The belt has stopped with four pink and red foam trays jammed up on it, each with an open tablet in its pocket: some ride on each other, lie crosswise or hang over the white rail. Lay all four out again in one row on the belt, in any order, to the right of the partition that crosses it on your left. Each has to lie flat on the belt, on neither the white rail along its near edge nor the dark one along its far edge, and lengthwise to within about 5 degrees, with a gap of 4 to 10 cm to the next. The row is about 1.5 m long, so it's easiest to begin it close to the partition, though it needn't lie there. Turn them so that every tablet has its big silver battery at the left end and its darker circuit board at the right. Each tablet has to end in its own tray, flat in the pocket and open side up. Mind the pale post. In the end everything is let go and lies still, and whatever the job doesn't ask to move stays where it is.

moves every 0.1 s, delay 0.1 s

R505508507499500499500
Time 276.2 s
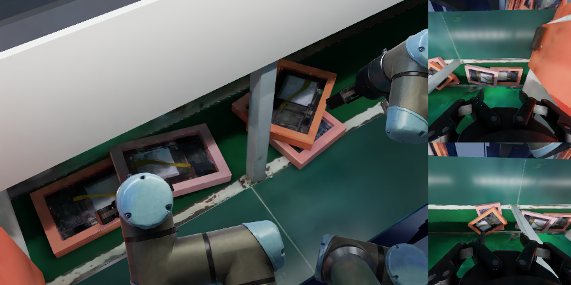C555 R575718432475589538415498448087 L457713360476587544413502450088

R519529523495498495500
R539559543490496490500
R555588554485494487500
R562608553483493486500
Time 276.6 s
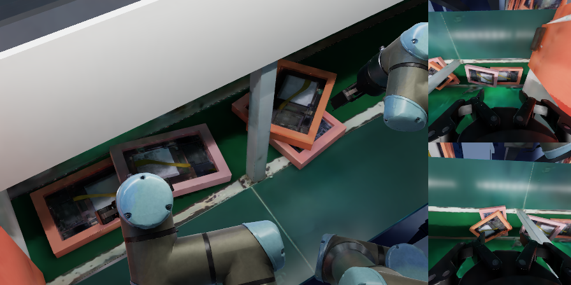C555 R584731442481594530416501445087 L457713360476587544413502450088

R562617542481491486500
R556612527482490487500
R545594513484491490500
R528562504490494494500
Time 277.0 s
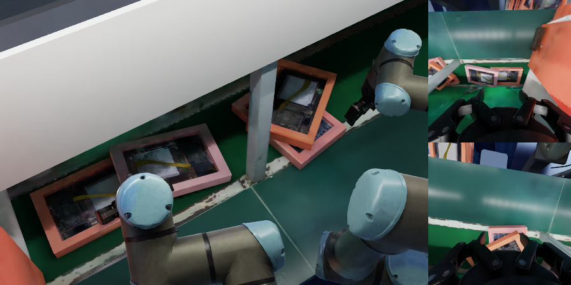C555 R605772457496600506423501436087 L457713360476587544413502450088

R512528501495498497500
R503506500
hold
hold
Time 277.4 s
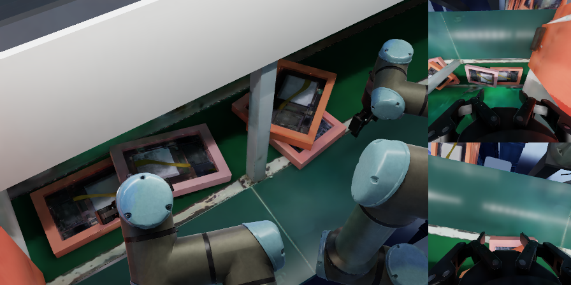C555 R610783457500600499425500433087 L457713360476587544413502450088

hold
R501498504
R500496511500498501500
R499494523499497501500
R497492535498495502500
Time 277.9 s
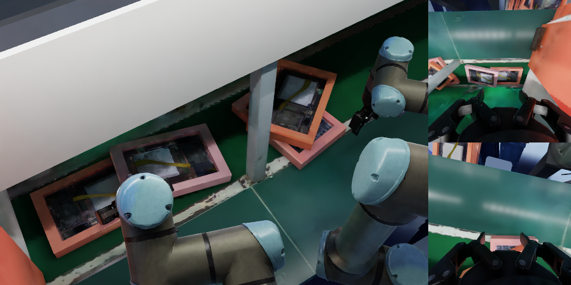C555 R610782459500600499426499433087 L457713360476587544413502450088

R496491545497494502500
R493490553497493503500
R490492560496492503500
R487495565496491503500
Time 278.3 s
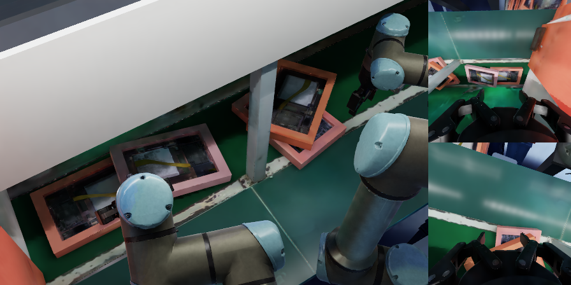C555 R608778476497600496432495427087 L457713360476587544413502450088

R485499568496490503500
R481503569496490503500
R477508568495490504500
R474514565495490504500
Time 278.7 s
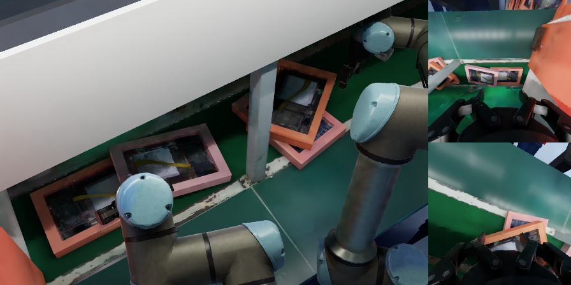C555 R602778501494599490441489420087 L457713360476587544413502450088

R472518560495490504500
R470521554495490503500
R469524547495491503500
R470526540496491503500
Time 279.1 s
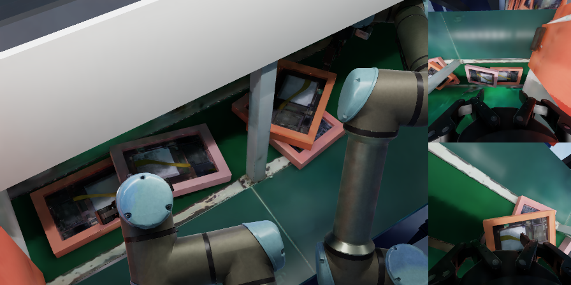C555 R592784523492598483452481414087 L457713360476587544413502450088

R472525533496492503500
R474523526496493502500
R478521519497495502500
R483517513498496501500
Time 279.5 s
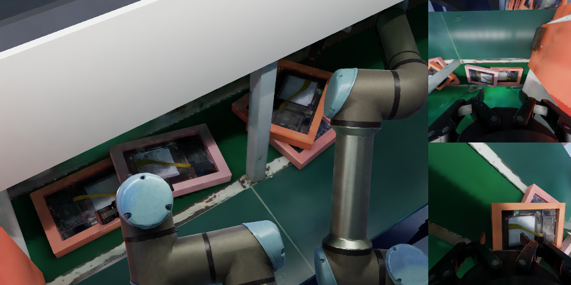C555 R582792535491597477462476411087 L457713360476587544413502450088

R490511507
R495505503
R499502500
hold
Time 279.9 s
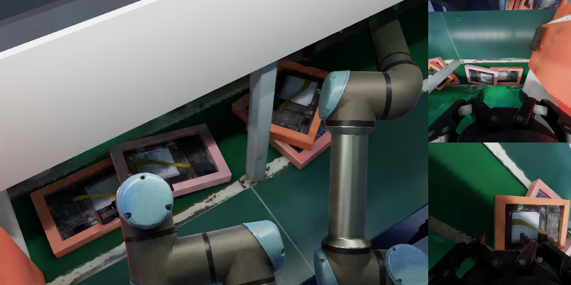C555 R578796537491597476464474410087 L457713360476587544413502450088

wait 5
R500504499499500500470
R500509499499500500470
R500512498499500500472
R500512498499500500488
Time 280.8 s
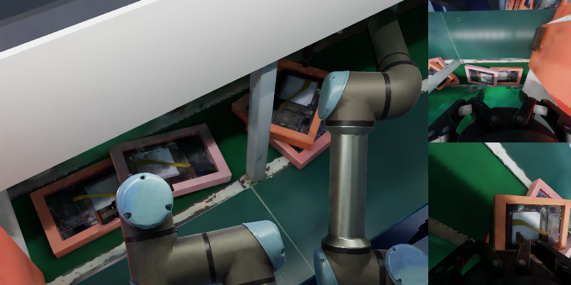C555 R578797537491596475464473411064 L457713360476587544413502450088

R500512498
R500512499498500499500
R500512499
R500513499
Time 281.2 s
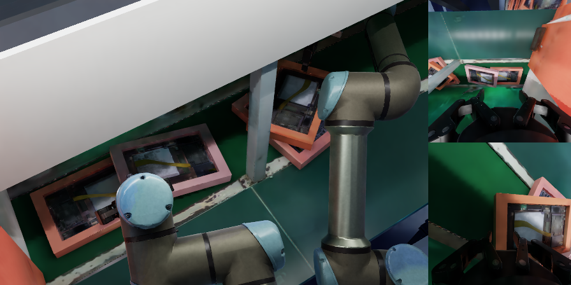C555 R578802537491596474464472411058 L457713360476587544413502450088

R500509500
R500507500
R500506500
R500504500500500500460
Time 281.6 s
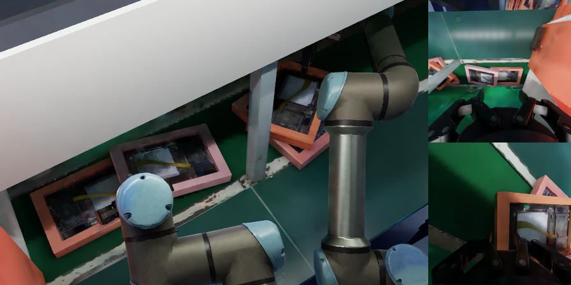C555 R578805537492596473464472411058 L457713360476587544413502450088

R500502499500500500460
R500501499500500500460
R500501499500500500460
R500499500500500500464
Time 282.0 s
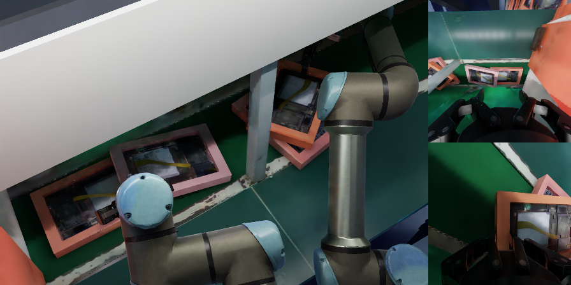C555 R578806537492596473464472411036 L457713360476587544413502450088

R500499500500500500464
R500497500500500500464
R500496500
R500490500
R500486500
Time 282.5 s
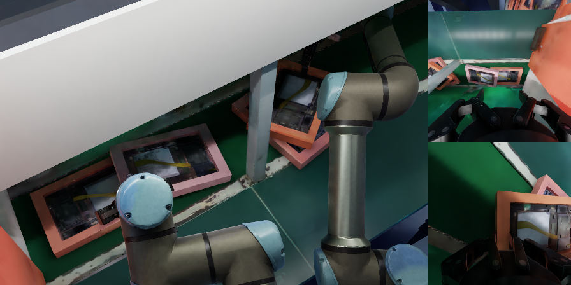C555 R578805536492596473464472411035 L457713360476587544413502450088

R500482501501500501490
R500482501
R500482501503500501490
R501482501
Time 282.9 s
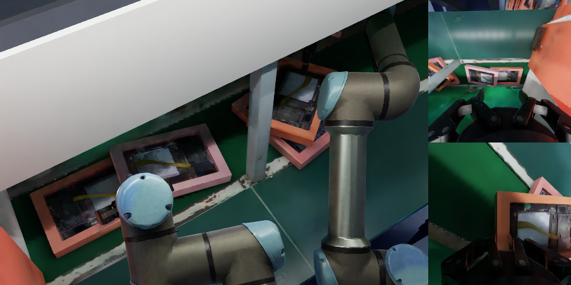C555 R578801536491596473464472411035 L457713360476587544413502450088

R501487501
R501493501
R501497501
R501497501
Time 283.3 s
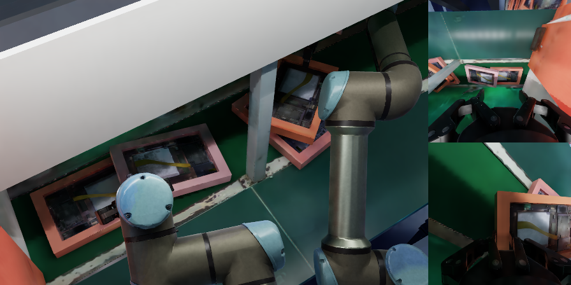C555 R578797537491596475464474410035 L457713360476587544413502450088

R501498500
hold
hold
R506497501500494501490
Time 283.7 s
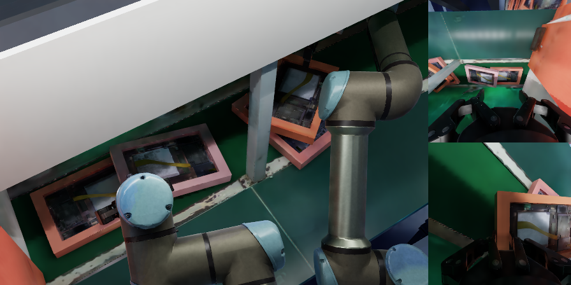C555 R578797537491596475464474410035 L457713360476587544413502450088

R512496501500487501490
R516496501500482500490
R516500499500482499490
R517500500500482500490
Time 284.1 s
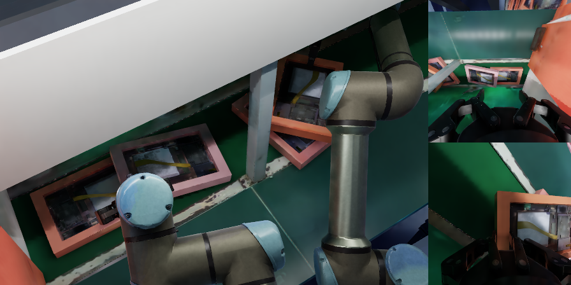C555 R582795537494597474479474406035 L457713360476587544413502450088

R517500501500482500490
R517498501500481500490
R516500501500480499490
R517500501499479500490
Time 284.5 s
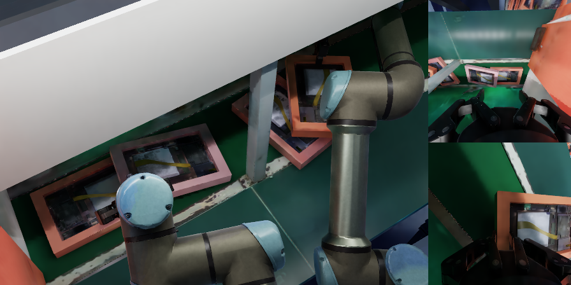C555 R588794537500597474502474403035 L457713360476587544413502450088

R517500502500479500490
R517500502499479500490
R517501502500479499490
R517498503500479499490
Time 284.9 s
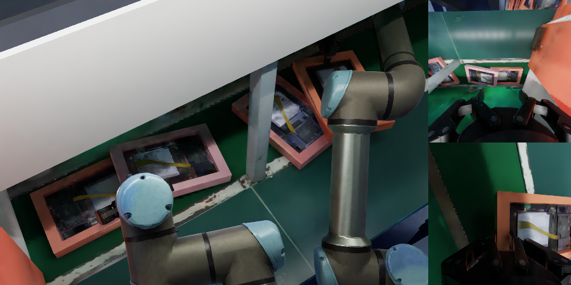C555 R594794538507597475528474408035 L457713360476587544413502450088

R518501503500478500490
R517499503500478500490
R517499503500477500490
R517500504500477500490
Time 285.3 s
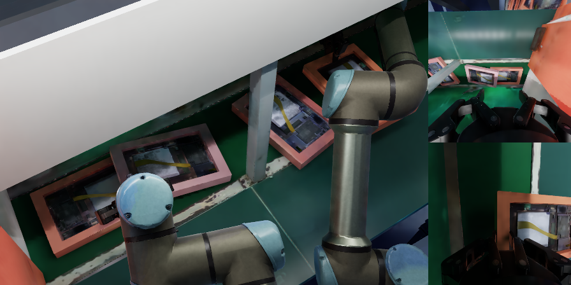C555 R600794539514597478552474419035 L457713360476587544413502450088

R517500505500477500490
R517501505500477499490
R516500504500477499490
R517501504500477500490
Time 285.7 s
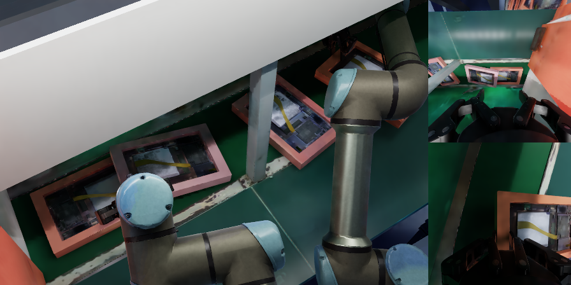C555 R606794541520597483574474438035 L457713360476587544413502450088

R517501505500477500490
R517502506500478500490
R516502506500478499490
R516502506500479500490
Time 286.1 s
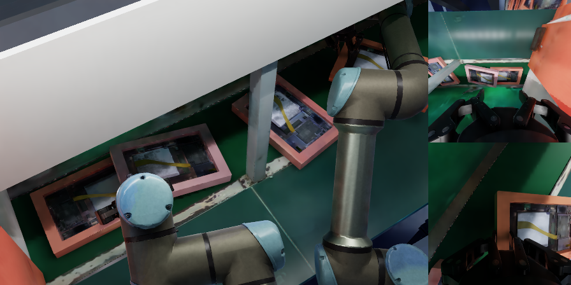C555 R612794543523597489589474462035 L457713360476587544413502450088

R516502506500478499490
R516503506500479500490
R515503506500480499490
R515503506500481500490
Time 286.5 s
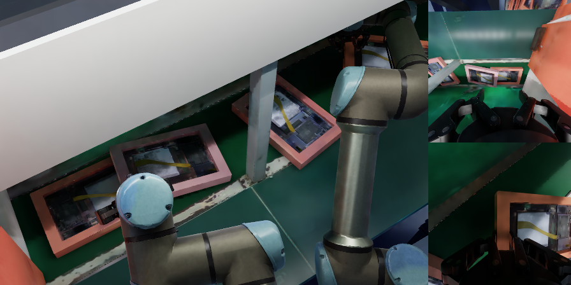C555 R617796546525597496596474487035 L457713360476587544413502450088

R514503507500481500490
R515504507500482500490
R515505507501483500490
R515505506501484500490
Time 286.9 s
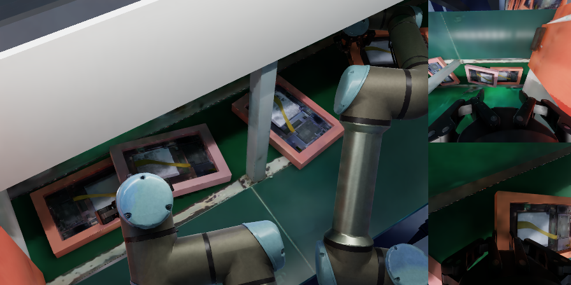C555 R622797548525597502596475510035 L457713360476587544413502450088

R515504506500485500490
R514504507500486499490
R514505507500488499490
R514508506500489500490
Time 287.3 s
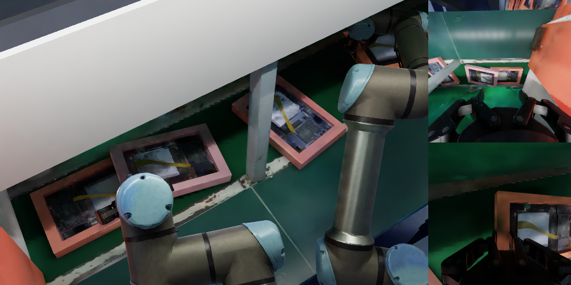C555 R628798551525597507592474528035 L457713360476587544413502450088

R514509506500489500490
R514509506500489500490
R514509506500491500490
R515509505499493500490
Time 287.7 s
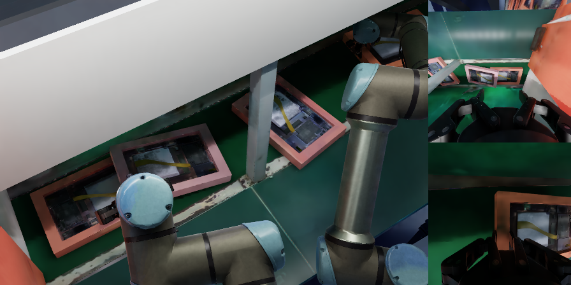C555 R633800553523597511588474541035 L457713360476587544413502450088

R515508506500493500490
R515507506500493500490
R515507506500495500490
R515509505499497500490
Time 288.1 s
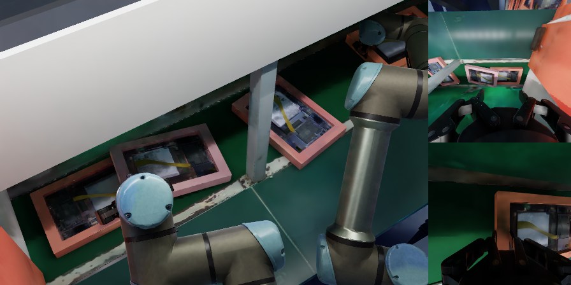C555 R638802555522597513584474548035 L457713360476587544413502450088

R515508506500497500490
R514508505
R511506504
R507504503
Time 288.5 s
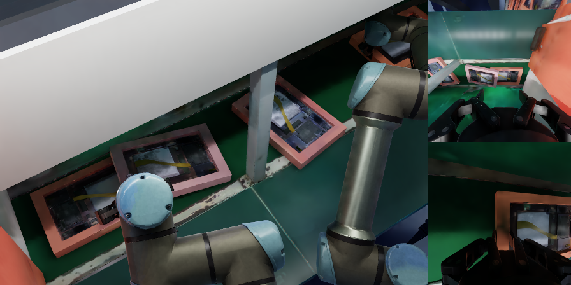C555 R643805557521597513582475551035 L457713360476587544413502450088

R503508501
R501511501
R501515500
R500515500
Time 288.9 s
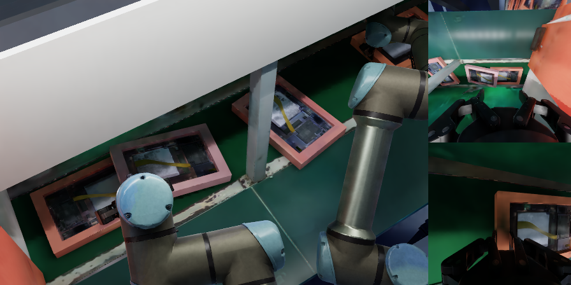C555 R644807558521597514582475551035 L457713360476587544413502450088

R500516499
R500515500
R500511499
R500509500
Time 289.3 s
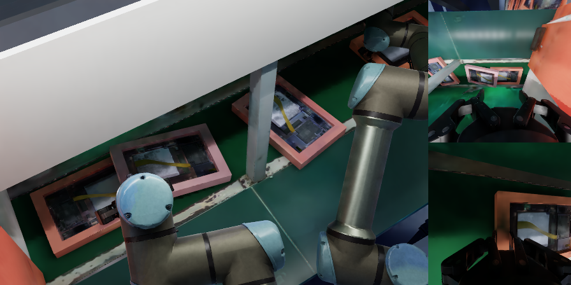C555 R644811557521597513582475551035 L457713360476587544413502450088

R500508500
R500506500500499499522
R500504500500499499522
R500503499500500499522
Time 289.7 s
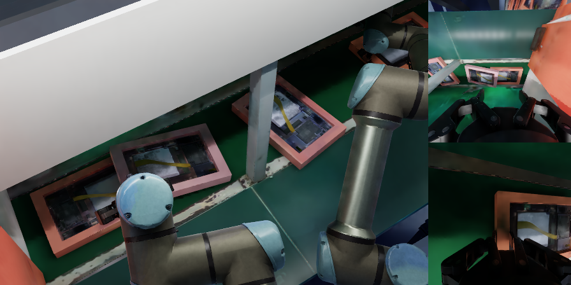C555 R644813557522597514582474551038 L457713360476587544413502450088

R500502500500500500516
hold
hold
hold
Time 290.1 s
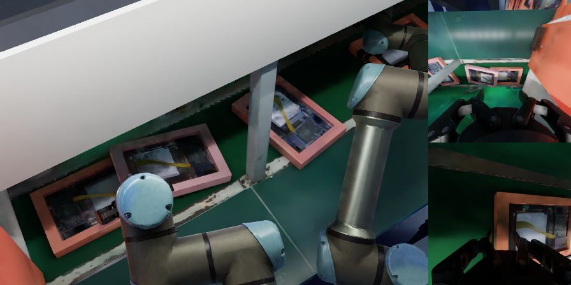C555 R644813557522597514582474552057 L457713360476587544413502450088

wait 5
R500500500
hold
R500495500
R500491500
R500485500
R500480501
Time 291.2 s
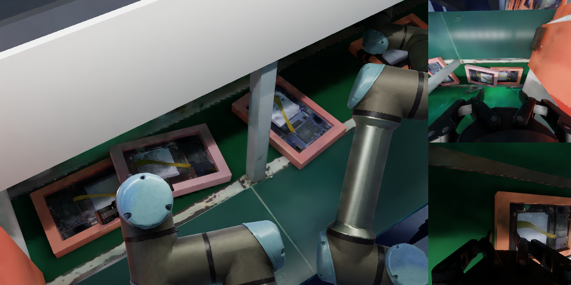C555 R644813557522597513582475552057 L457713360476587544413502450088

R500479501
R500479501
R500485501
R500491501
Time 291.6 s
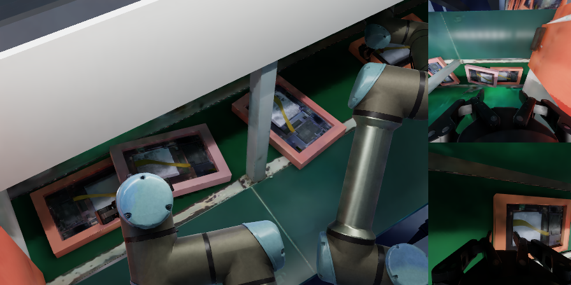C555 R644807557522597513582475552057 L457713360476587544413502450088

R500496502
R500496501
R500497501
hold
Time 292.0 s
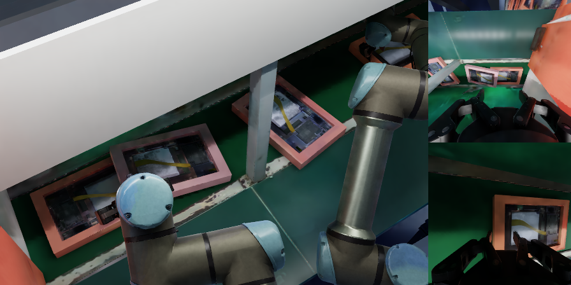C555 R644806557522597514582474552057 L457713360476587544413502450088

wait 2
R499499499500501501500
R495498495501504502500
R489496488502508504500
R483494481504512505500
R477492474505515507500
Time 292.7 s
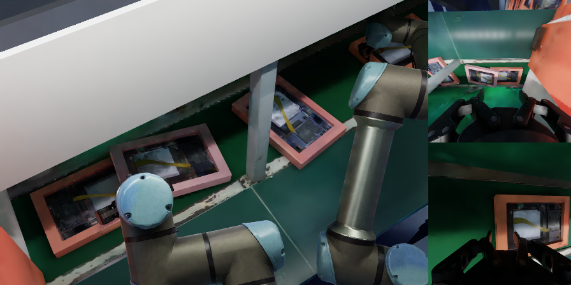C555 R642805555520597514586476546057 L457713360476587544413502450088

R471491467505518509500
R467491460505521510500
R463492453505524511500
R460492447505526512500
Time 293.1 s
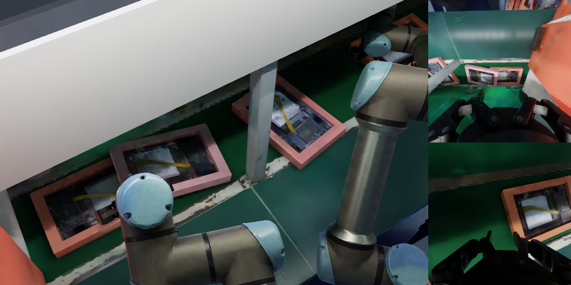C555 R632802542513598516596484522057 L457713360476587544413502450088

R457493441505527514500
R455495436504527514500
R454497431503528515500
R454498428502528515500
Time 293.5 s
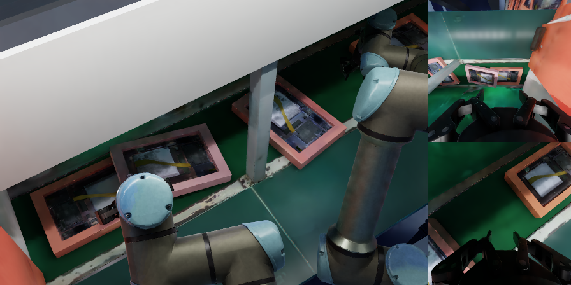C555 R616800520502598519599501488057 L457713360476587544413502450088

R455501426501527515500
R457502426500526514500
R459504428499525514500
R462505432499523513500
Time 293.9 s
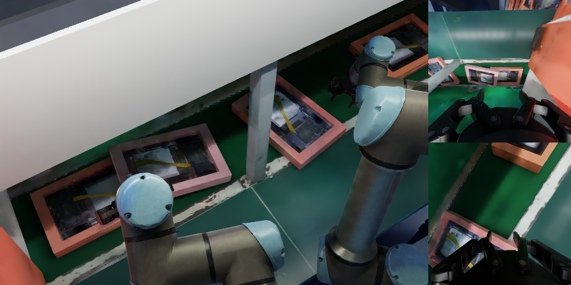C555 R601800492490597521587518455057 L457713360476587544413502450088

R466507439498520512500
R470507446498517510500
R476506456498514508500
R482505466499510506500
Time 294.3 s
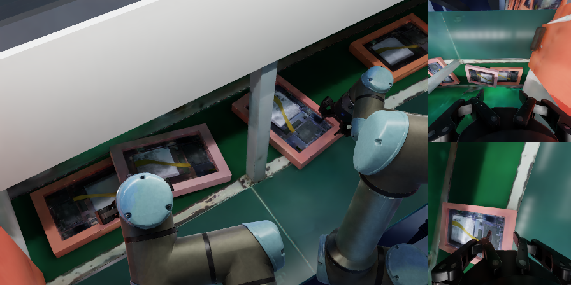C555 R589802470482596522570529434057 L457713360476587544413502450088

R489503480499506504500
R495502491499503502500
R499501498
R499501499
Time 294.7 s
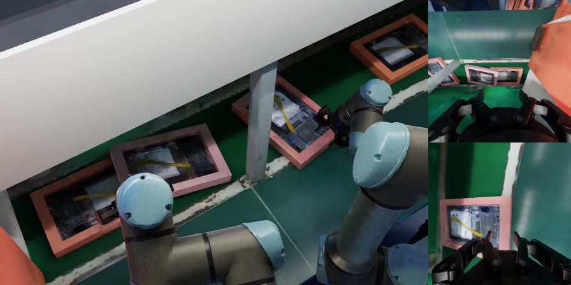C555 R585803464479595523563531429057 L457713360476587544413502450088

hold
hold
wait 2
R499506500
R498512501499500499500
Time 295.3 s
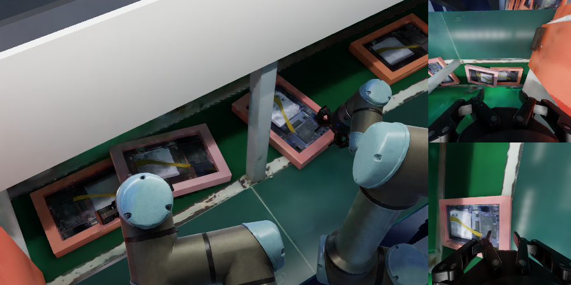C555 R585803463479595523563531428057 L457713360476587544413502450088

R498516501
R499516500498500499500
R500510501
R499510500
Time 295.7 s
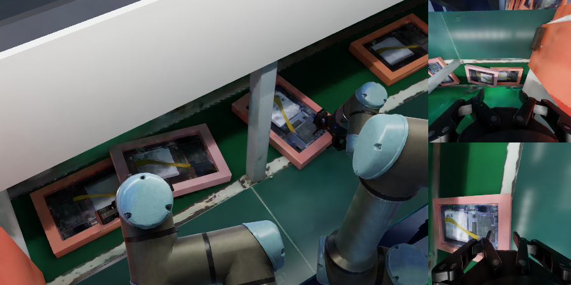C555 R584808464480596521563529428057 L457713360476587544413502450088

R500509501
R500509500
R500507499
R500506499
